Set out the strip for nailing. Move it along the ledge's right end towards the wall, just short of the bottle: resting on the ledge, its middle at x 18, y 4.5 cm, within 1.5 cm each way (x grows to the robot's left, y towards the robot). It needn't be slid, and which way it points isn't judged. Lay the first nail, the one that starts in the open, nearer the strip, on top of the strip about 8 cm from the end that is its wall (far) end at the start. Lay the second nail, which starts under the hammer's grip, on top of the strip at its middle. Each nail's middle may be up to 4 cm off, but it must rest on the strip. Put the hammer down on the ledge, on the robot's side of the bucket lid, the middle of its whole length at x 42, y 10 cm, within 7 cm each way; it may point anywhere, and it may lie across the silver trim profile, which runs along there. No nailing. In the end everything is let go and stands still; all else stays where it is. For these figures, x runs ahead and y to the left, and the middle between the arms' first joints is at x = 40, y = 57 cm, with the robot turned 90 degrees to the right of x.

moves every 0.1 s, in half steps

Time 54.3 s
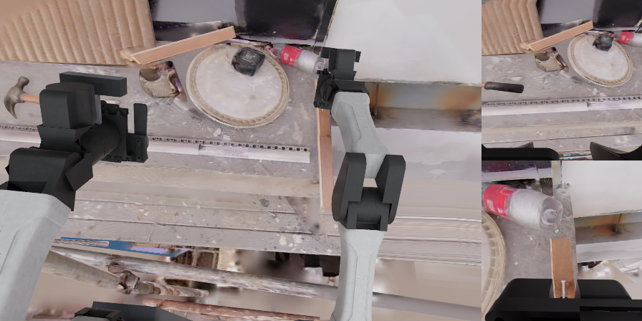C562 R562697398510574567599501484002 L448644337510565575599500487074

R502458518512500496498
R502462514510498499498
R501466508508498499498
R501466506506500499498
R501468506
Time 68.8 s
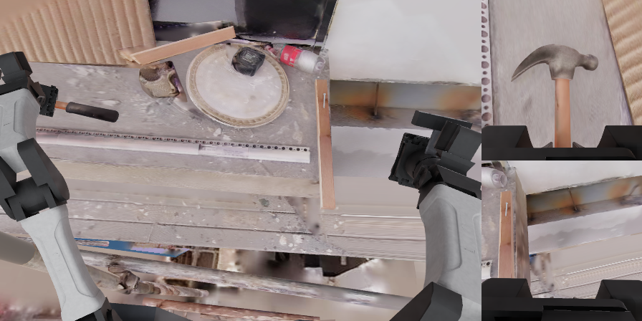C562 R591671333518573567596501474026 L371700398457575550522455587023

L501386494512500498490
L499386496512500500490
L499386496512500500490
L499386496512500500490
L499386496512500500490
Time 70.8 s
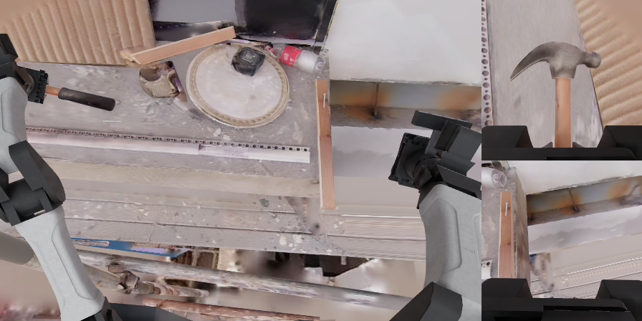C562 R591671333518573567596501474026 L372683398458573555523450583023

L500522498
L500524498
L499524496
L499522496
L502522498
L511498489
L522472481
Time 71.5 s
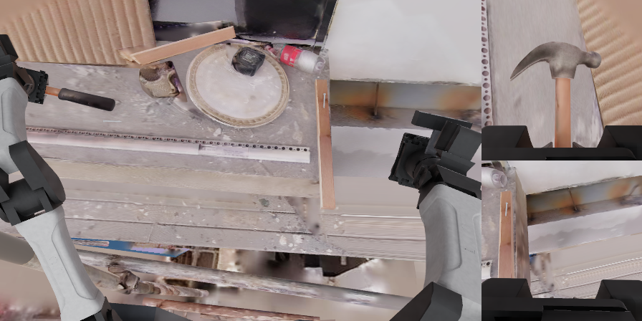C562 R591671333518573567596501474026 L372684398458573554522450584023

L547454458494502499490
L570436436492502499490
L596422413494504501490
L616402416501506504490
L634394428509508507490
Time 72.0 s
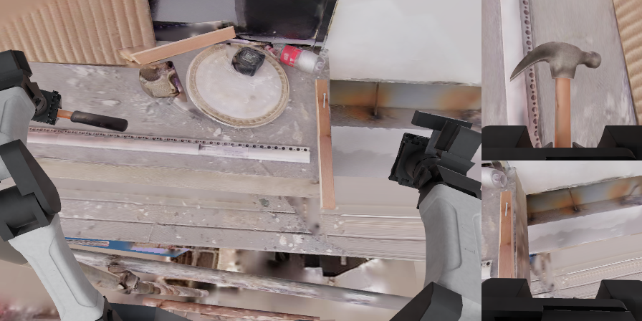C562 R591671333518573567596501474026 L385687381461581543520462590023

L638402444511508507490
L644430459511506507490
L648462463506504503490
L655494464500502502490
L659514463
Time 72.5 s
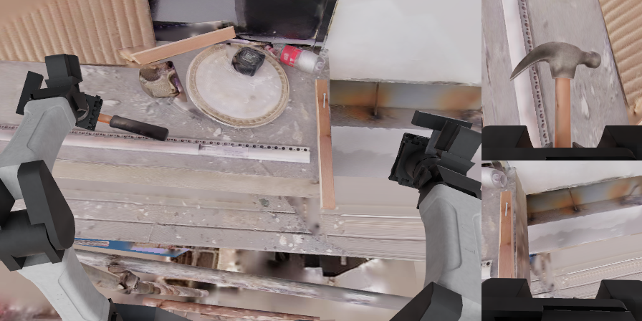C562 R591671333518573567596501474026 L415682374463580548527460588023

L659510463496498501490
L655496464496496503490
L650476462498494502490
L644470457497492504490
L639474452493492505490
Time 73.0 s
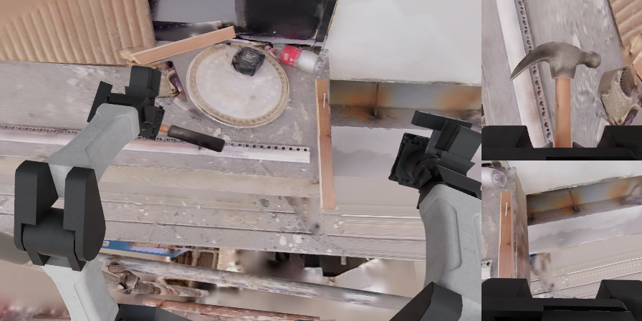C562 R591671333518573567596501474026 L447686372467581548530461587023

L635474452489492508490
L624488458489492509490
L612512459487490510490
L585550453481490513490
L560576448478490517490
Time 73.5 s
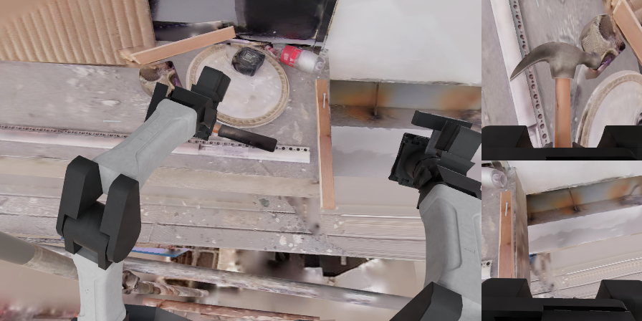C562 R591671333518573567596501474026 L479682370471581551529457585023

L532584451480490519490
L519578461484490520490
L504558471490492517490
L499544480494494517490
L492528485496496517490
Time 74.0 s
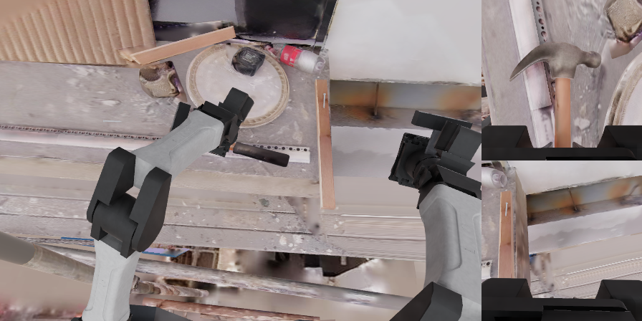C562 R591671333518573567596501474026 L488698365468584544527464589023

L488526487496498515490
L488526485494500515490
L489528481492500513490
L489526477492500513490
L489522475490500513490
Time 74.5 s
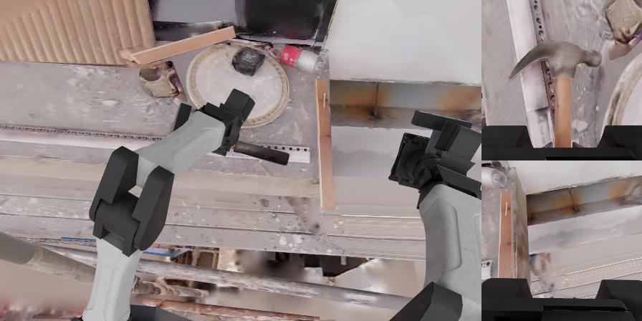C562 R591671333518573567596501474026 L488699367467582546526461588023

L489522475490500513490
L489522475490500513490
L489522475490500513490
L489522475490502513490
L487522477489502511490
L489522477489502509490
L487522477489502508490
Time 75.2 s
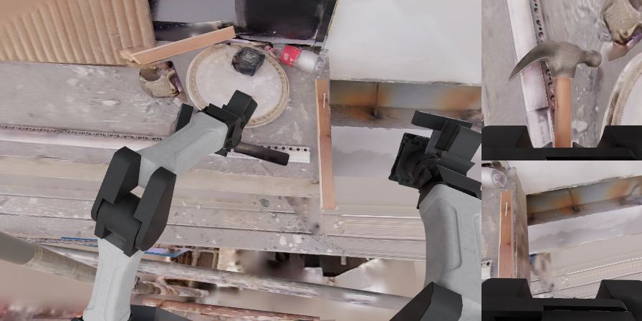C562 R591671333518573567596501474026 L488698367465581547527461588023

L489522477489502508490
L489520477489502508490
L489520479489502508490
L489520479489502506490
L489520479489502506490
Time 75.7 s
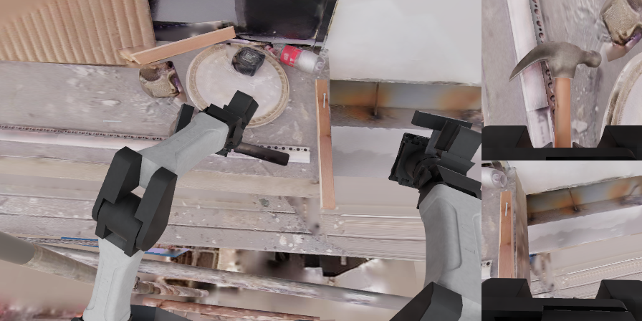C562 R591671333518573567596501474026 L488698367464581547527461588023

L489520479489502506490
L489520479489502506490
L489518481491502505490
L492518483490502503490
L492518483490502503490
L492516483490502503490
L492516483490502503490
L492516485490502503490
L492516485490502503490
L492516485492502503490
L492516485492500503490
L492516485492500503490
L492516485492500503490
L492516485492500503490
L492516485492500503490
L492516485492500503490
L492512485492500503522
L492508485492500503522
L492508485492500503521
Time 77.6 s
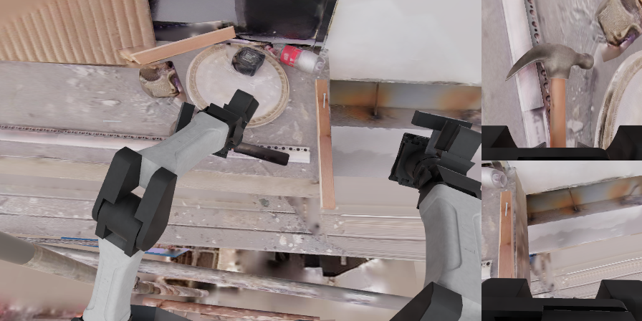C562 R591671333518573567596501474026 L489698368464580549528459587041

L489516475488500504500
L489502475486500504500
L491488475488500504500
L490468473488500502500
L498444484494500499500
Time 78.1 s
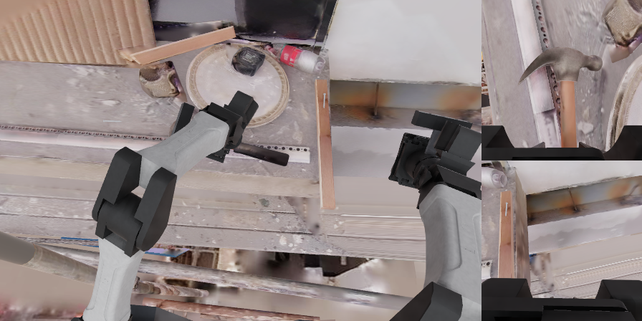C562 R591671333518573567596501474026 L487698364461581543530467589045

L501418496
L503394504505498493500
L491378521509496495500
L479368543515494494500
L455370570522494497500
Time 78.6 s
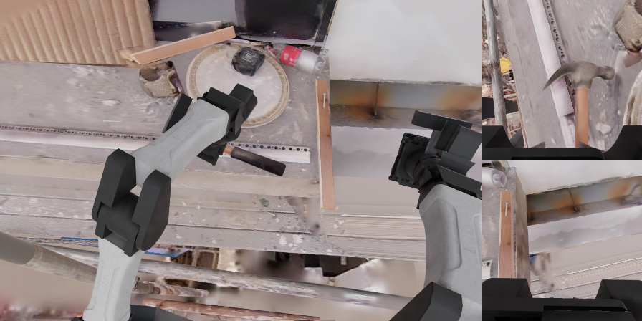C562 R591671333518573567596501474026 L481689357454583531535485592044

L423386587521492505500
L387416591516492516500
L369434596515492524500
L363460596516492528500
L364476600520494530500
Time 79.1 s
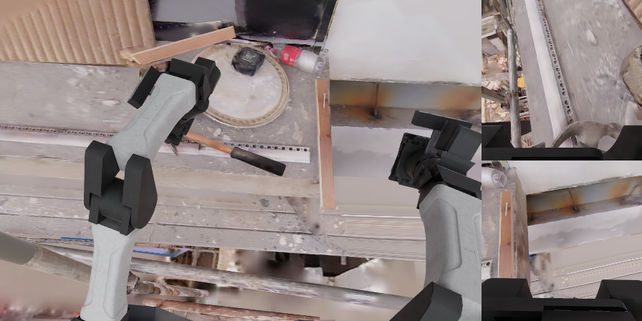C562 R591671333518573567596501474026 L455685364439577520533503594044

L365492606526494531491
L365500612530494532491
L380496618538494529493
L394492619544494527500
L426476613547494520495
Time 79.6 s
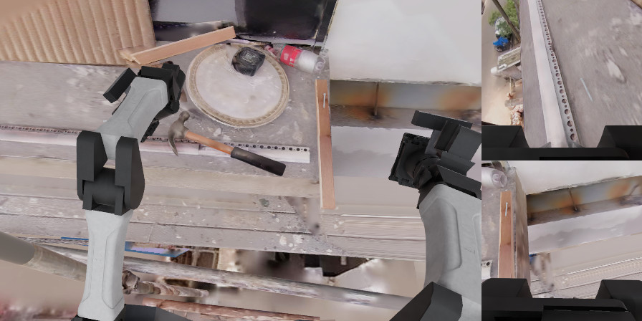C562 R591671333518573567596501474026 L429696370423563511530521593029

L449464607552496513500
L474450598551496507500
L490442592555496501500
L499440585552496499500
L503442582552496497500
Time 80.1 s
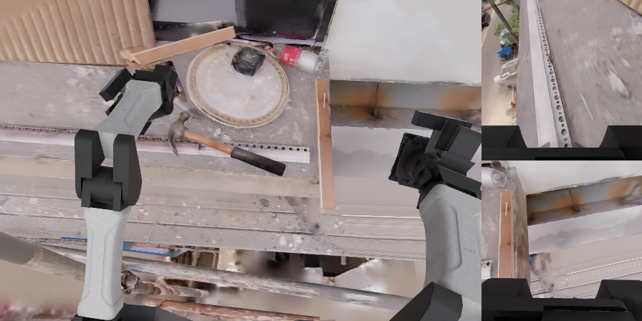C562 R591671333518573567596501474026 L424698373420558511529522593030

L502442580552496495500
L502444580552494495500
L504444574548496496500
L507446566542496497500
L505456552536496495500
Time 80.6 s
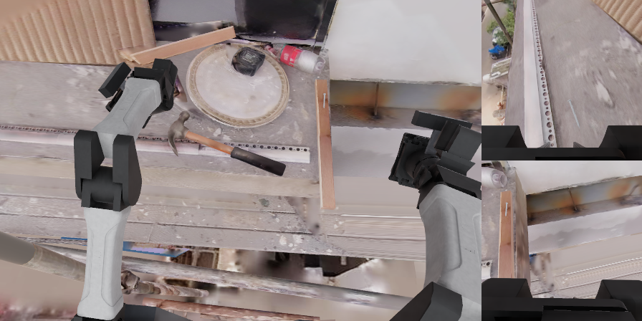C562 R591671333518573567596501474026 L424696378419557518529511595030

L505464538528498496500
L503474526520498497500
L502484514510500499500
L501498504
L500508498
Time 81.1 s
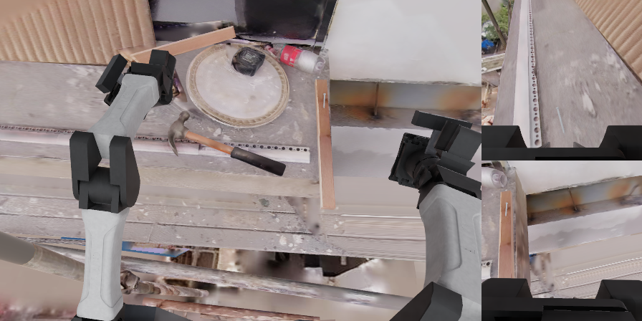C562 R591671333518573567596501474026 L424691383420555523528500596030

L499508496
L499508496
L501508496
L499508496
L499508496
L501508496
L501508496
L499508496
L499484496498508500500
L498460498498514500500
L494442501498528498500
L491424509504540497500
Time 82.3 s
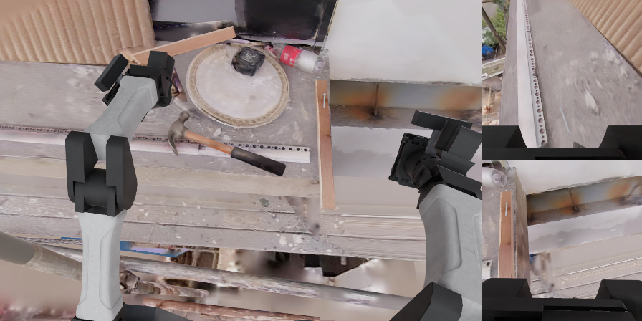C562 R591671333518573567596501474026 L424690381421556524533506594030

L490440517507550495500
L489464528512556496500
L493494537510560497500
L497514539508562497500
L501508540508564497500
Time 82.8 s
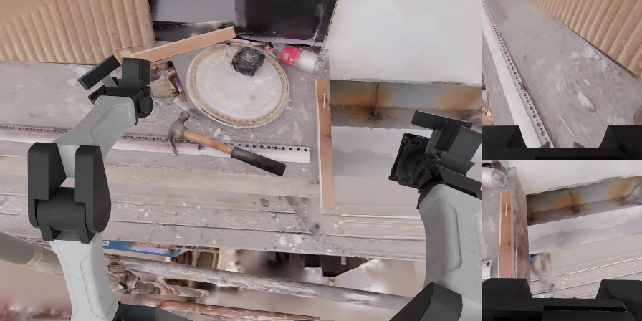C562 R591671333518573567596501474026 L420688379434559547562507578030

L503490538512564496500
L503470540516564496500
L503460540518564496500
L503460536516566498500
L504470528512566498500
